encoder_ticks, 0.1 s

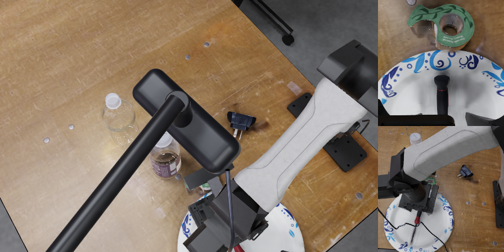R joints 8 108 73 -59 8 107, 324 64 26, -6 -15 -99, -99 15 4, 68. Camera 456 94 821, -23 -33 -92, -81 58 0
2140,3280,2874,1378,2138,3261,68

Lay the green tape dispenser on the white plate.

2151,3223,2912,1315,2165,3231,68
